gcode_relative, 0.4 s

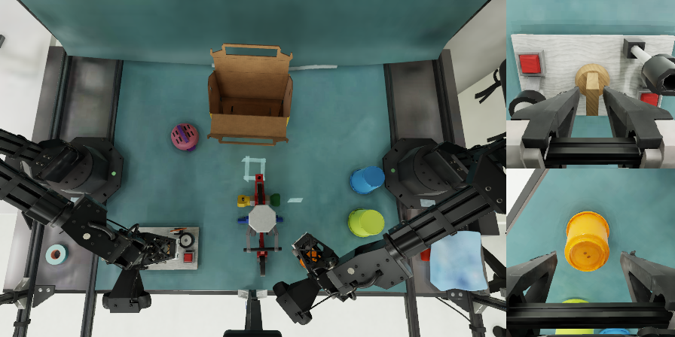R -230 -155 84, 1 -1 -100, 76 65 0, 65. L -207 241 75, -11 -1 -99, -2 100 -1, 23. Camera -152 -1 784, 21 0 -98, 0 -100 0

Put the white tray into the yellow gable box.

T1 G91 G1 X0.0 Y0.0 Z0.0 A0.0 B0.0 C0.0 S66.4
T2 G91 G1 X0.7 Y-1.3 Z-2.3 A0.0 B0.0 C0.6 S22.6
